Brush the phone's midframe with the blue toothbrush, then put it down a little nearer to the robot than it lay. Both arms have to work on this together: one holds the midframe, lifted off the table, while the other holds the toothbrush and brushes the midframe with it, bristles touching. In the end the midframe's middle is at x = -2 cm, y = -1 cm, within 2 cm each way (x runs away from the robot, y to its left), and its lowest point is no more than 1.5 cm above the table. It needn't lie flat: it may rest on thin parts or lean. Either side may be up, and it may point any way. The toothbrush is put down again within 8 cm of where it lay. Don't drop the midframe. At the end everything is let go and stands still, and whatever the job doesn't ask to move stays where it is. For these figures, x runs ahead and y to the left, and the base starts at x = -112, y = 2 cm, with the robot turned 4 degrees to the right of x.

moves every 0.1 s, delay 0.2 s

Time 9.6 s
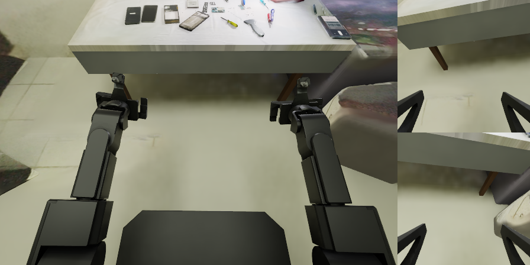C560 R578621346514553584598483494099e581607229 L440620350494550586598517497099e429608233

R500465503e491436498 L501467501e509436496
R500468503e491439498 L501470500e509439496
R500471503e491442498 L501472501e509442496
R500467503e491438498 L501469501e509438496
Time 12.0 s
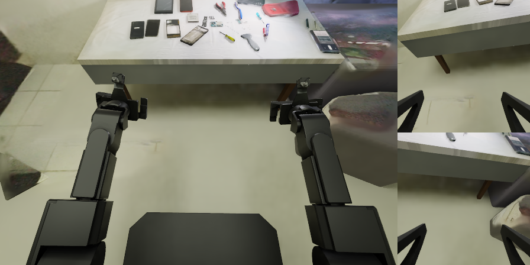C560 R578621346514553583598483494099e581607229 L440620350494550586598517497099e428607233

R500467503e491438498 L501469501e510438496
R500469502e491441498 L501472500e509441496
R500465503e491437498 L501468500e510438496
R500469503e491440498 L500471500e510441496
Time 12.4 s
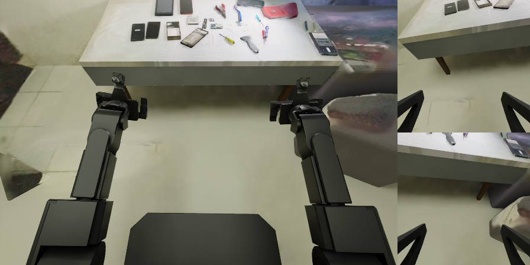C560 R578621346514553584598483494099e581607229 L440619350494550586598517497099e428607233

R500465503e491436498 L500467501e510437496
R500468503e492439498 L501470500e510439496
R500471503e491442498 L501472501e510442496
R500467503e491438498 L501469501e510438496
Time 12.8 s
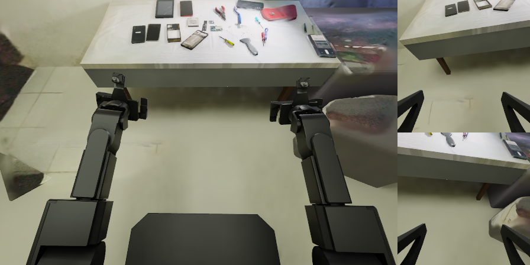C560 R578621346514553584598483494099e581607229 L440620350494550586598517497099e428607233

R500469502e491441498 L501472500e509441496
R500465503e491437498 L501468500e510437496
R500469503e491440498 L500471500e510441496
R500471503e491443498 L501473501e509443496
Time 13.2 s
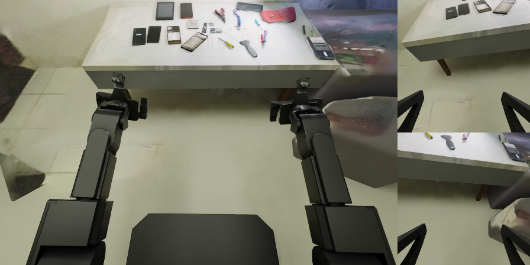C560 R578621346514553584598483494099e581607229 L440620350494550586598517497099e428607233

R500474503e491446498 L501476500e509446496
R500477502e492448498 L501479500e510449496
R500480502e492451498 L500483499e509452496
R500481501e492454498 L500486498e508455496
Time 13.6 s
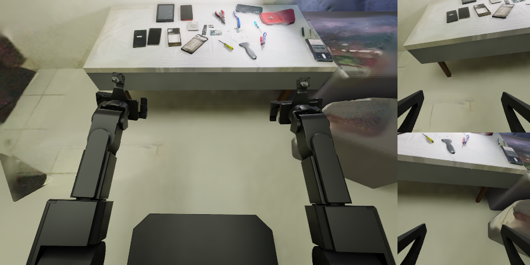C560 R578622346514552584598483494099e581607229 L440620350494549587598517497099e429608233

R499481501e492457498 L501484499e509458496
R498482501e492460498 L502484500e508460497
R499483500e493463498 L501484500e507463497
R500483500e495466498 L500484499e505465497
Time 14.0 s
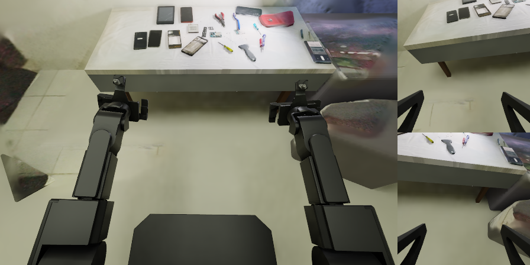C560 R577624346514552584598483495099e581607229 L440622351494549587599517497099e429608233

R500483499e496468498 L500483499e505468497
R500484499e496471498 L500484498e504471497
R500483500e497474499 L500485498e503474498
R501483499e498476499 L500485498e502476498
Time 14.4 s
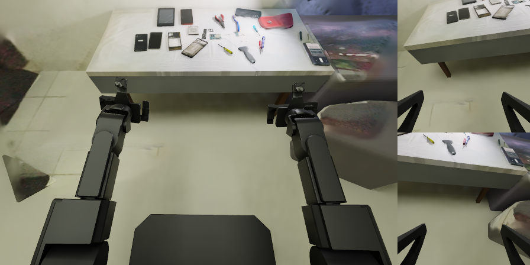C560 R577627347513552584598483495099e580608229 L440625351494549587599517497099e430608232

R502483500e499479499 L500484500e501479500
R501484500e499482499 L500483501e501482500
R501487500e499485499 L500486501e500485500
R501490500e499488499 L500488501e500488500
